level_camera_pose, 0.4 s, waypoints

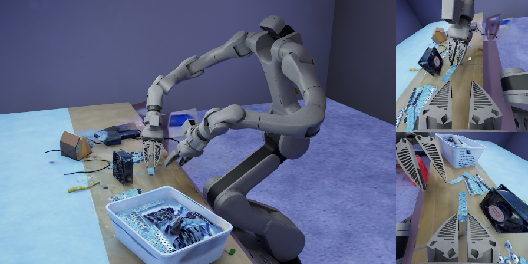R -203 769 1697, -2 76 -65, -98 -13 -12, 25. L -98 726 1617, -49 71 50, 83 21 52, 60. Camera 823, 0 34 94, 100 0 0
R449692674498576435402487488025 L475682654451571550583521552060

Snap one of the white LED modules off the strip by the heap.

R447693700494567426403479489000 L454684673467579552594524522055
